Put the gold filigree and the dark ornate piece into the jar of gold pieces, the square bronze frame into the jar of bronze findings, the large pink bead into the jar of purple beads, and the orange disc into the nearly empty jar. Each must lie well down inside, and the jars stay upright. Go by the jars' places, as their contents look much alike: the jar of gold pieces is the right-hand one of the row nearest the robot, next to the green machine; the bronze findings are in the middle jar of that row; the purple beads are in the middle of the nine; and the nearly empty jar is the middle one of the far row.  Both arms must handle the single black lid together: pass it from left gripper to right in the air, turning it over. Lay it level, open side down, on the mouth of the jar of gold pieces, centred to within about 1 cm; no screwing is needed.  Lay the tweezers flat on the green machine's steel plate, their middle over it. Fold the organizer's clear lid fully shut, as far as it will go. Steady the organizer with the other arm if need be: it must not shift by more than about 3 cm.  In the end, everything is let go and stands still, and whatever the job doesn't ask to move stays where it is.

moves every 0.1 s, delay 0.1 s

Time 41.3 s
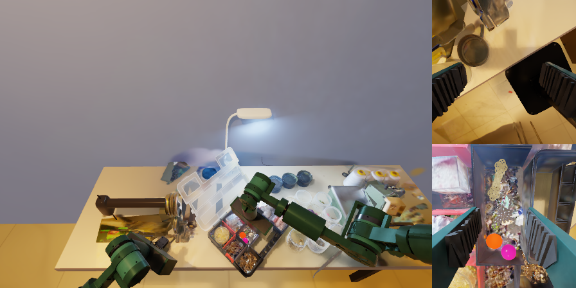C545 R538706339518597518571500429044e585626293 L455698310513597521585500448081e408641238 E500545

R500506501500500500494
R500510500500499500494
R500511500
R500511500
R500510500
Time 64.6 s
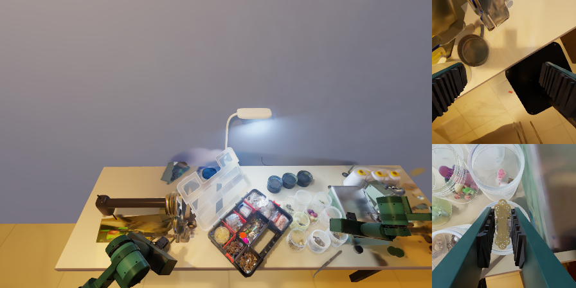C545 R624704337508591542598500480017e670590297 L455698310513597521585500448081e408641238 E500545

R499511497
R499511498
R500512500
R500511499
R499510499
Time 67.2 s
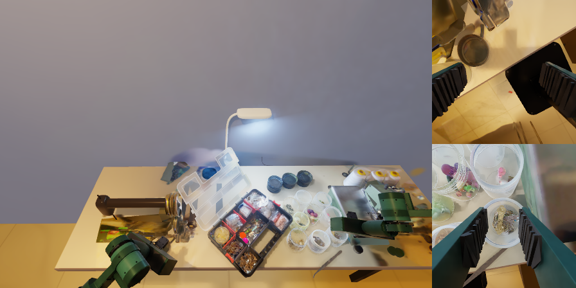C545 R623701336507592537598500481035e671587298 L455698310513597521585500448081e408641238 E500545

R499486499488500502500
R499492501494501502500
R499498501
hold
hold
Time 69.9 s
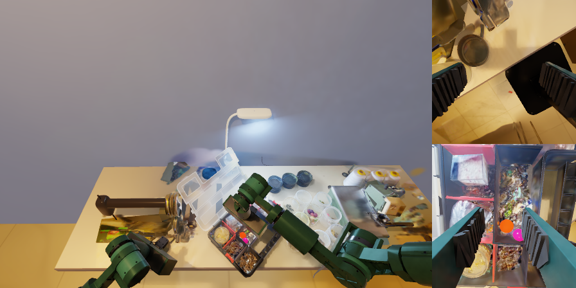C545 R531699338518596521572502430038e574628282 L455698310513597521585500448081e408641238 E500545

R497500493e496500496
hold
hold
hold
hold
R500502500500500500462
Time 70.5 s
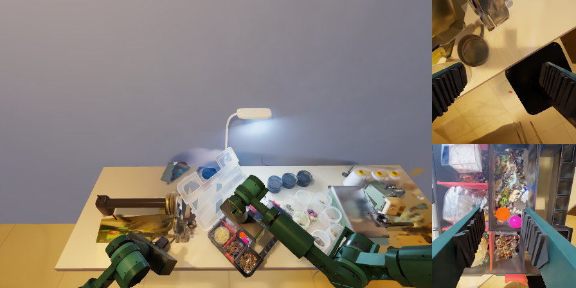C545 R529699334518597519571500429038e571628279 L455698310513597521585500448081e408641238 E500545

R500504501500500500462
R500505501500500500472
R500504501500500500483e505498510
R500504500500500500495e506497512
R500503501
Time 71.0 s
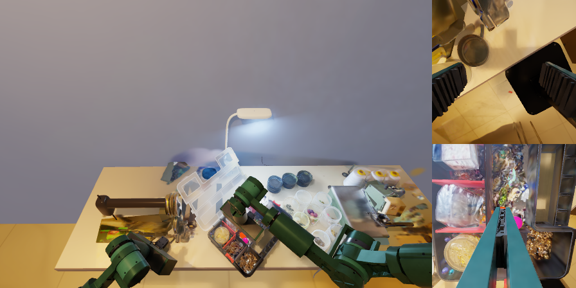C545 R529702334518597518570500429000e572628281 L455698310513597521585500448081e408641238 E500545

R500503501
R500504500
R500504500
Re504497509
R500502500e504497510
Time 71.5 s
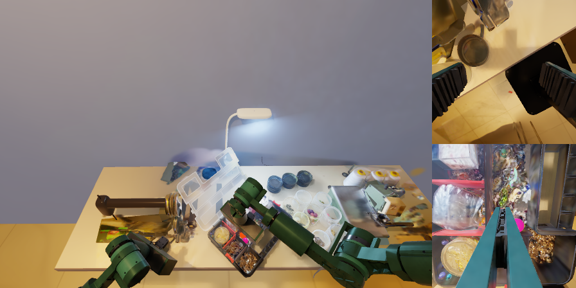C545 R529704334518597518570500429000e573628282 L455698310513597521585500448081e408641238 E500545

R500503501
R499503500
R500503500
R500504500
R500503500e502497508
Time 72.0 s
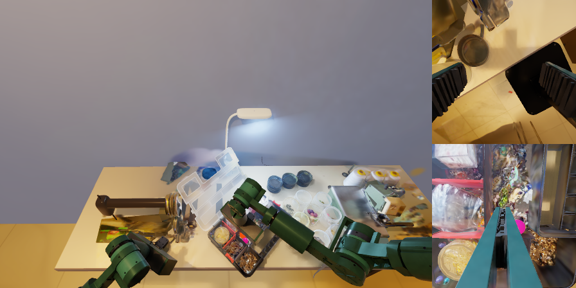C545 R530705334518597518571500429000e574627284 L455698310513597521585500448081e408641238 E500545

Re503497508
hold
hold
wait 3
R498503500500502500500
R497507501
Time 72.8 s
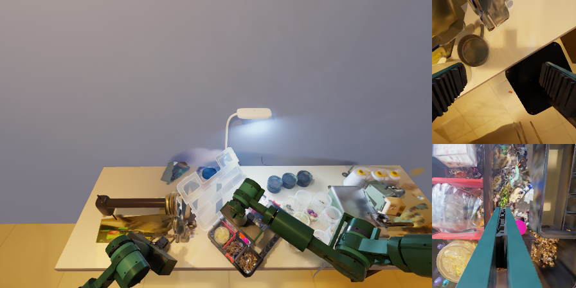C545 R530706334519597518570500429000e575626286 L455698310513597521585500448081e408641238 E500545

R498509500
R499509500
R500509500
R500509500e500496507
R500507500e500496508
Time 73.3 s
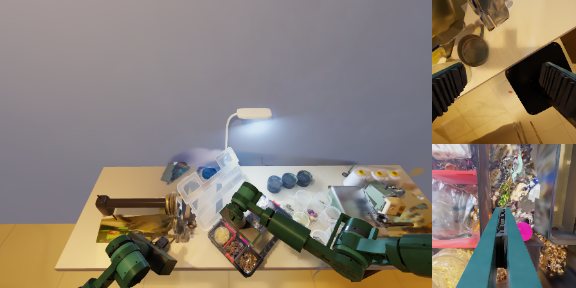C545 R529711334519597518569500428000e574626286 L455698310513597521585500448081e408641238 E500545

R500505501
R503503501
R507501502
R510500503
R511501502
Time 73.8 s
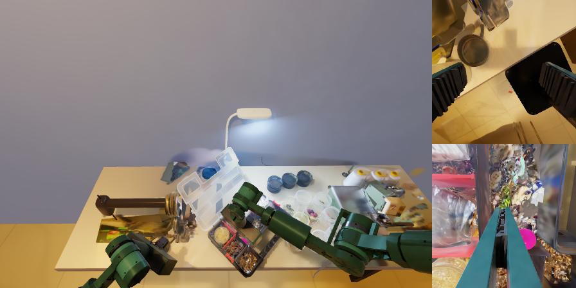C545 R530712336518597518569501428000e576625288 L455698310513597521585500448081e408641238 E500545

R511501502
R511500502e511501506
R506500501e507499506
R502500501
R501494500
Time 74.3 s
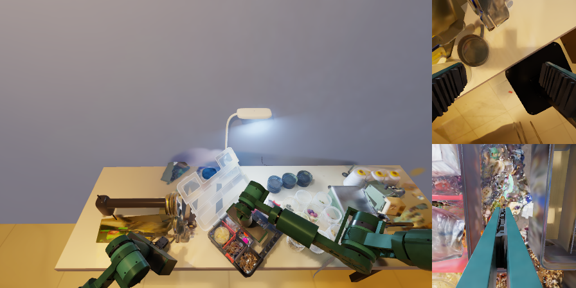C545 R535712336518597518569501428000e580627289 L455698310513597521585500448081e408641238 E500545

R500488500
R500487500
R500487500
R500487500500501500540
R499487500500501500540
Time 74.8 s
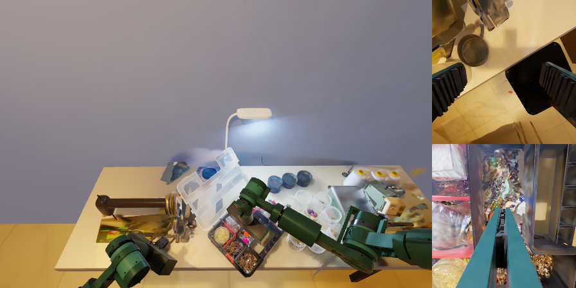C545 R535707336519597518569500428004e582627290 L455698310513597521585500448081e408641238 E500545

R498487500500500500534
R498487499500500500523
R499495499500500500512
R499502500
R500504500e501497505
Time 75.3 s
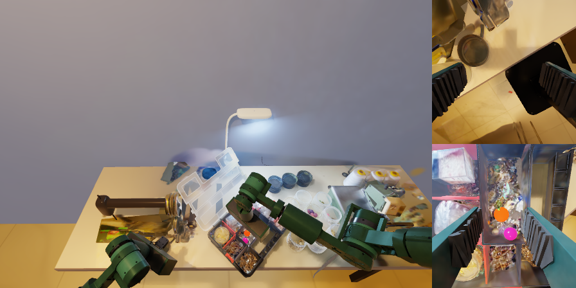C545 R534702336519597518569500427043e582626291 L455698310513597521585500448081e408641238 E500545

R500503500e501497505
R500503501
R500503501
R500503500
R500504500
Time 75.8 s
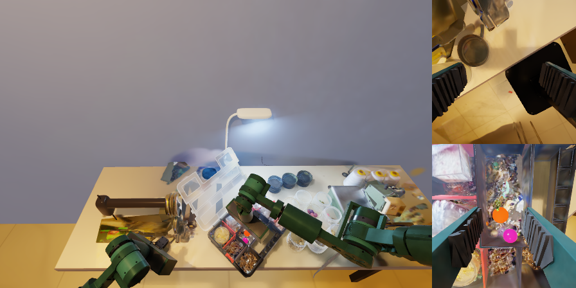C545 R534704336519597518569500427043e582626292 L455698310513597521585500448081e408641238 E500545

R500504500
R500503500
R500503500
R500503500
R500502500
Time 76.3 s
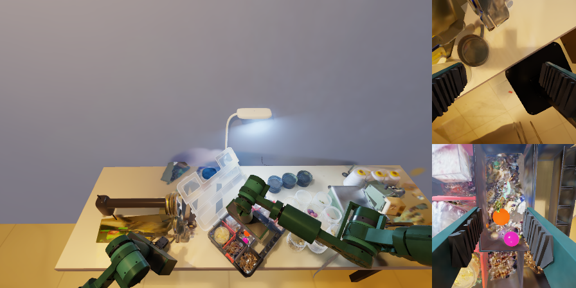C545 R534705336519597518569500427043e582626292 L455698310513597521585500448081e408641238 E500545

hold
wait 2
R499502501500499500495
R497503502500498500495
R498506501500498500494
R500510500500499500494
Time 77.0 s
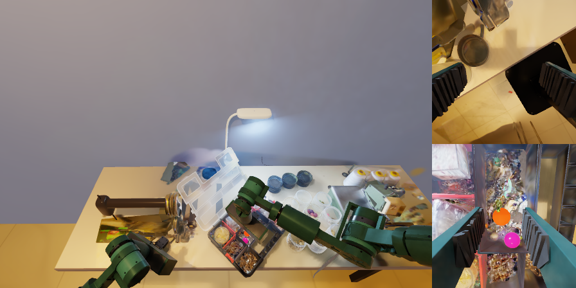C545 R534707336519597518570500428038e581626291 L455698310513597521585500448081e408641238 E500545

R500511500500500500495
R500511500
R500510500
R500510500
R500506500
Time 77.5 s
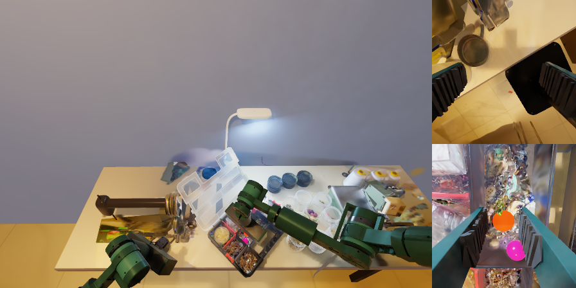C545 R534712337518597519570500429032e580626291 L455698310513597521585500448081e408641238 E500545

hold
R500500501500500500495
R499500501500500500495
R500500500500500500494
R500500500500500500494
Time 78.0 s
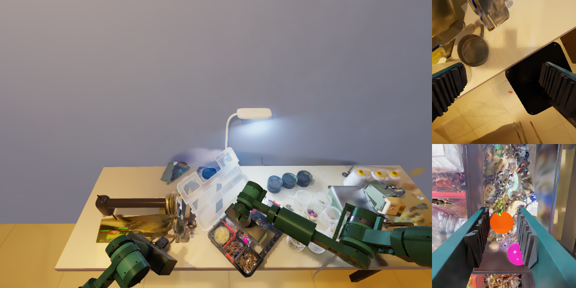C545 R533713337518597519570500429027e580625291 L455698310513597521585500448081e408641238 E500545

R500501500500500500494
R500500500500500500494
R500500500500500500494
R499500500500500500494
R500500500500500500494
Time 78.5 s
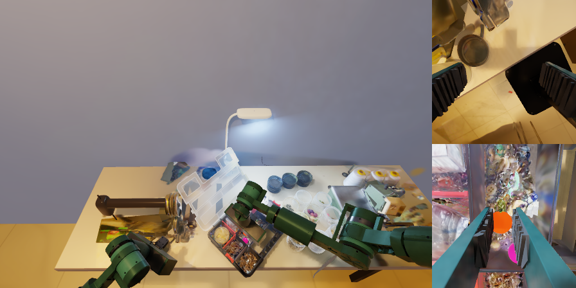C545 R533713337518596519570501429019e579625291 L455698310513597521585500448081e408641238 E500545

hold
hold
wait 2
R500496500
R500492500
R500490500
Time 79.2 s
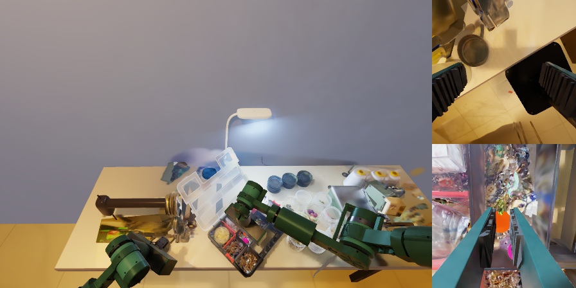C545 R533712337518597519570501429015e580625291 L455698310513597521585500448081e408641238 E500545

R500488500e504497507
R500487500e504496508
R500487501
R500487501
R500487500
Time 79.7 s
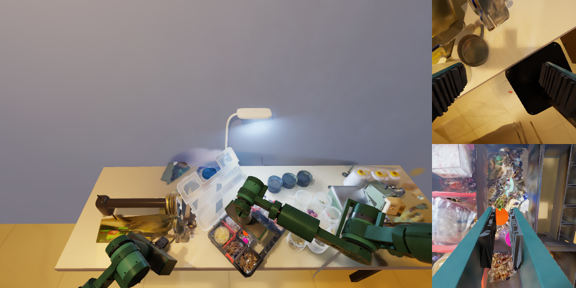C545 R533706336518597518570500429015e582625293 L455698310513597521585500448081e408641238 E500545

R500487500
R500487501
R500487501
R500487500
R500487500
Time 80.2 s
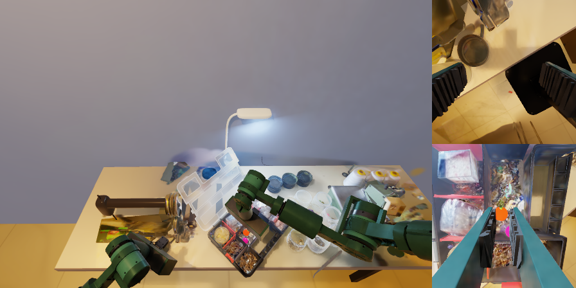C545 R533699336518597518570500429015e583624295 L455698310513597521585500448081e408641238 E500545

R500487500
R500487501
R501487501
R501492500
R500498500
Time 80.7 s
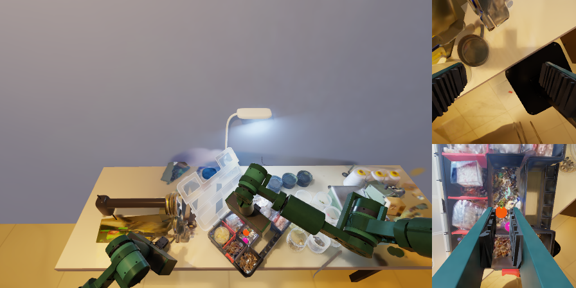C545 R533692336518597518570500429015e583623296 L455698310513597521585500448081e408641238 E500545

hold
hold
R500500500500500500528
R500500500500500500528
R500500500500500500519
